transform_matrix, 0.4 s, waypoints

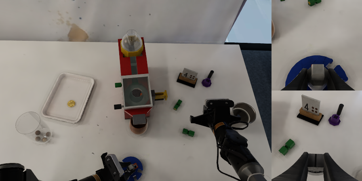R 328 -291 158, 80 -1 -60, 2 -100 5, 18. L 130 -1 53, 42 -73 -54, -86 -50 0, 26. Camera -5 -18 854, 50 0 -86, 2 -100 1
right matrix: 0.595 0.021 0.803 0.328 0.054 -0.998 -0.013 -0.291 0.802 0.051 -0.595 0.158; gripper: 0.018
left matrix: 0.276 -0.864 0.421 0.130 -0.469 -0.503 -0.726 -0.001 0.839 0.003 -0.544 0.053; gripper: 0.026

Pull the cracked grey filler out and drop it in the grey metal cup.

right matrix: 0.464 -0.532 0.708 0.339 -0.301 -0.847 -0.439 -0.400 0.833 -0.010 -0.553 0.183; gripper: 0.000
left matrix: 0.273 -0.865 0.422 0.130 -0.469 -0.502 -0.726 -0.001 0.840 0.000 -0.543 0.053; gripper: 0.016
